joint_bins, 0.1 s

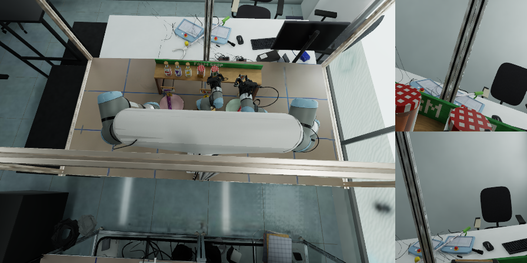R joints 21 -80 139 -74 30 66, 495 -256 477, 98 2 -20, -1 -99 -15, 43. L joints -22 -151 -76 -109 -29 -87, 622 -70 326, 98 7 -21, 14 -94 30, 43. Camera -233 23 1540, 29 2 -96, 4 -100 -1

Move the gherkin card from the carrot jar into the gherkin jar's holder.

128 128 128 128 128 128 87 128 127 128 132 128 128 88
